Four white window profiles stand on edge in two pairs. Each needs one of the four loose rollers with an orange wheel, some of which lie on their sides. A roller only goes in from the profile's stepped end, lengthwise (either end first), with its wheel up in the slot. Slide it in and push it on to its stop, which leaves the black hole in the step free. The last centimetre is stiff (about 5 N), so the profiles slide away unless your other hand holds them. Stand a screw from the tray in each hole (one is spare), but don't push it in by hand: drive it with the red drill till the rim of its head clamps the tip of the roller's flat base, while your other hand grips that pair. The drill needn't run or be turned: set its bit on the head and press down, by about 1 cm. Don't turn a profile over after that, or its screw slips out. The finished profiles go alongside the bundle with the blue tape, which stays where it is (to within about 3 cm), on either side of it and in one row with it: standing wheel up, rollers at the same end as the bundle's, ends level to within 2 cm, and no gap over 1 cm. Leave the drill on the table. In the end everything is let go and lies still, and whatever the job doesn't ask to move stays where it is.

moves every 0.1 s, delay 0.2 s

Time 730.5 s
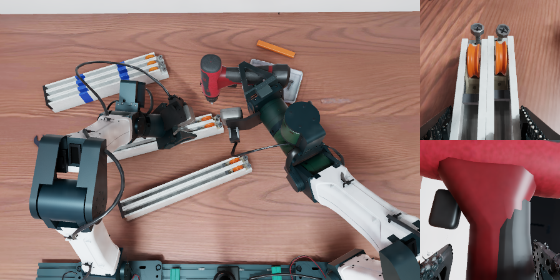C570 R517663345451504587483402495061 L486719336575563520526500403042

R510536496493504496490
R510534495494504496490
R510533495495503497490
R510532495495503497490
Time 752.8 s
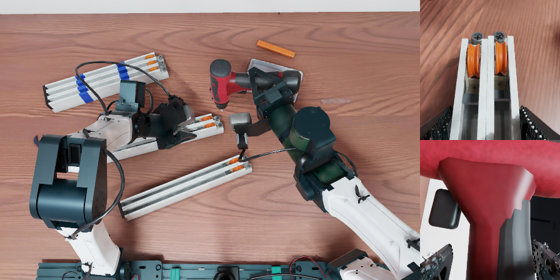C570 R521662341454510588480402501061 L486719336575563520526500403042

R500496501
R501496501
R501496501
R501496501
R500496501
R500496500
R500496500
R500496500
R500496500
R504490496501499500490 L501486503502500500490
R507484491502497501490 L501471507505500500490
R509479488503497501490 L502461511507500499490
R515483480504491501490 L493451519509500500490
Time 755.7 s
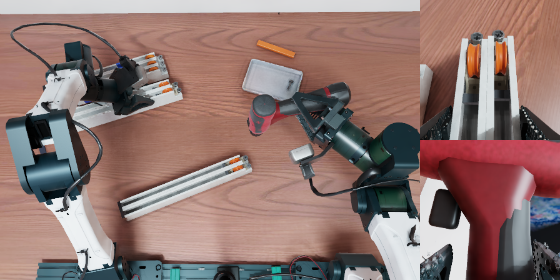C570 R539655323427503569482403485061 L458711357573564523532498405042

R499536499489499500490 L492508508503500499490
R499537499488499500490 L493505508504500500490
R499537500488499500490 L494502508505500500490
R500536500488500500490 L495503506503500499490
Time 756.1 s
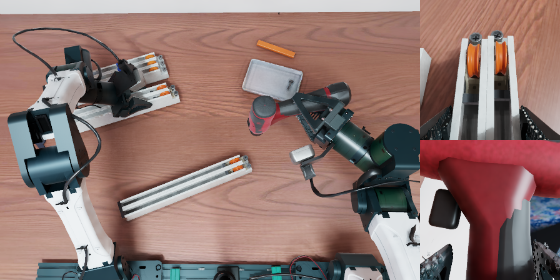C570 R539654323427502568482403483061 L456716358573565522531497405042

R500536500488500500490 L496505504
R500536500489500500490 L496504503
R500535500489500500490 L496503503
R500536500489500500490 L496504503
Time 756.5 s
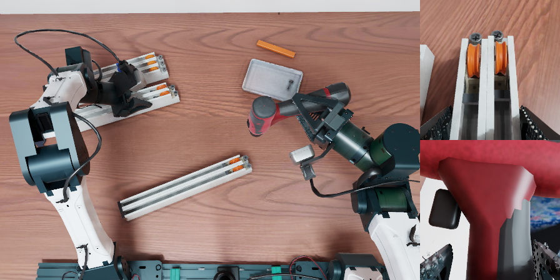C570 R539654323427502568482403483061 L455718359573564523531499405042

R500535500489500500490 L496504502
R500535500489500500490 L497503500
R500535500489500500490 L497502500
R500535500489500500490 L497502500
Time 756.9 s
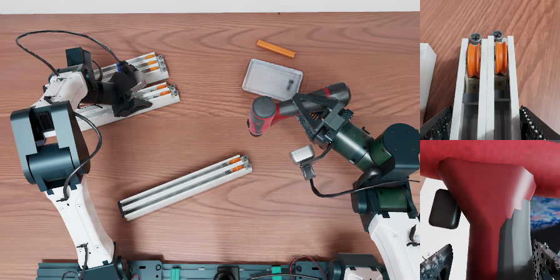C570 R539654323427502568482403483061 L455719360573564524531500405042

R500535500489500500490 L496502499
R500532500490500500490 L497502499
R500523501493500500490 L497502500
R500513502496500500490 L497502499
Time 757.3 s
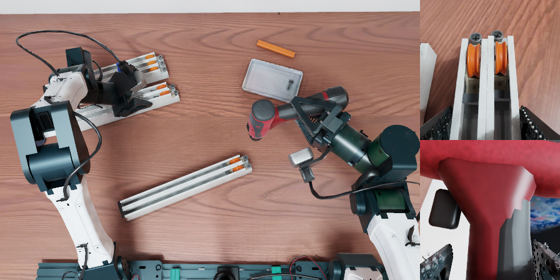C570 R539659322427505568482402488061 L455719360573564524531500405042

R500508503497500500490 L497502499
R500508503497500500490 L497502499
R500508503497500500490 L497502499
R500508503497500500490 L496502499
R500508503497500500490 L497502499
R500506502 L497501500
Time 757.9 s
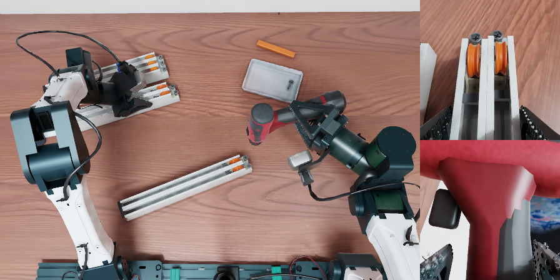C570 R539661322427507568482402490061 L455719360573564524531500405042

R500504501 L497501500
R500502500 L498502500
R500502500 L498501500
R500502500 L497501500
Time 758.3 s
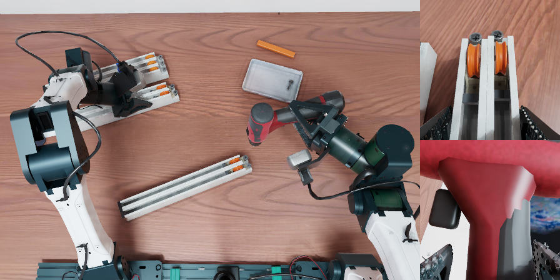C570 R539663323427508567482402492061 L455719360573563524531500405042

R500502500 L497502500
R500502500 L498501500
R500502500 L498501500
L497501500
L497501500
L497502500
L497501500501500500514
L497501500501500500509
L498502500500500500508
L497503499
L497504499
L497504499
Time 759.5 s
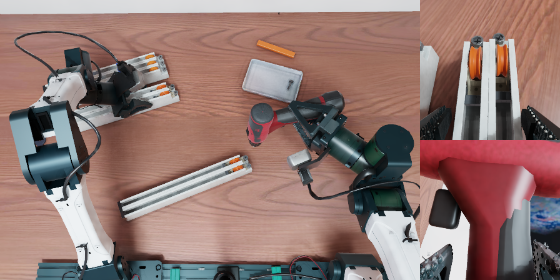C570 R539663323427508567482402492061 L455719360574562525531501405051

L497504499
L498483503502500503500
L499461508505500503500
L499446507506500503500
L500437506507500504500
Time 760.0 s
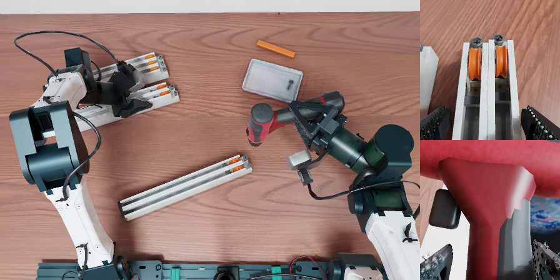C570 R539663323427508567482402492061 L455718360575562524531500405051

L509448493505500503530
L517463482503499503530
L522477474499499502514
L528491469496498501500
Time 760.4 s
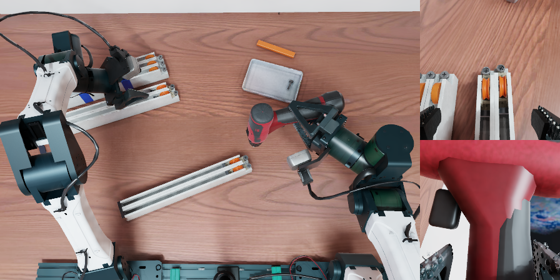C570 R539663323427508567482402492061 L456701360574561528531507405074

L530501467496498501500
L531506463494497501500
L521505473494497501500
L521504474494497502500
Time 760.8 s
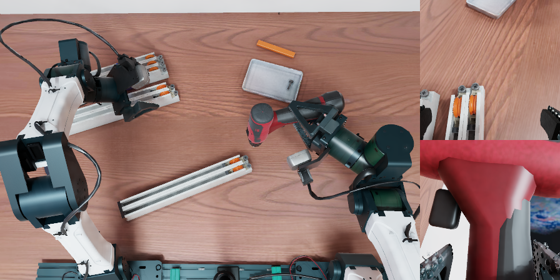C570 R539663323427508567482402492061 L464697351575560529530508405081

L523505473496496502500
L528506467495497502500
L530505465495496502500
L528506466495495502500
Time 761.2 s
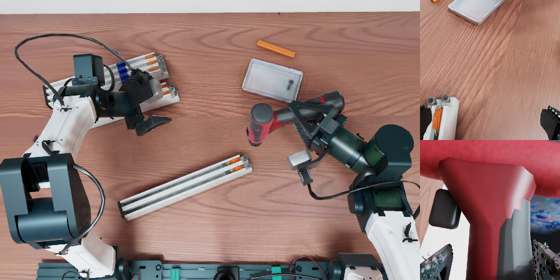C570 R539663323427508567482402492061 L472697342575560529530507405081

L528507465494495502500
L527508466494494502500
L527508467494494502500
L526509467493494502500
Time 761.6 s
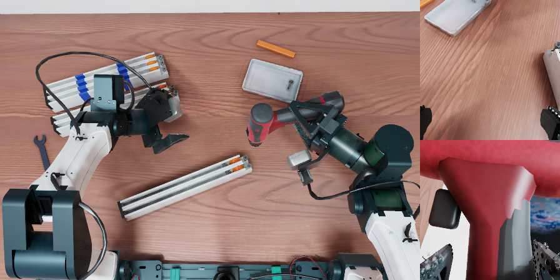C570 R539663323427508567482402492061 L483697331576559529530508405081

L525509468494493502500
L524510468494493502500
L521510471494492502500
L519514474493492503500
